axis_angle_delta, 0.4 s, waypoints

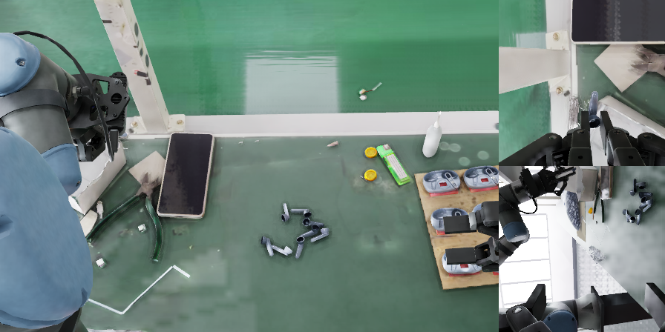R 347 -169 151, 2 98 -20, -1 -20 -98, 88. L 565 329 99, 35 -7 -93, -94 0 -35, 12. Camera -1 2 879, 54 10 -84, 5 -100 -9

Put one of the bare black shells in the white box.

right position: 0.0 0.0 0.0
left position: -0.9 5.6 -1.0; rotation: 0.79 0.54 0.29 5.1; gripper: 0.0
